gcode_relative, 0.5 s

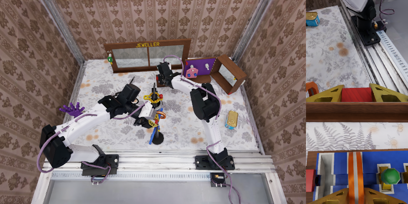R 518 -59 79, 68 4 -74, 8 -100 1, 12. L 135 -2 233, -27 -83 -49, -95 31 0, 22. Camera -172 -22 947, 50 4 -86, 2 -100 -4

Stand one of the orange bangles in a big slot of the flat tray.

T1 G91 G1 X-0.8 Y1.2 Z-1.3 A0.0 B0.0 C0.3 S26.9
T2 G91 G1 X0.0 Y0.0 Z0.0 A0.0 B0.0 C0.0 S0.4
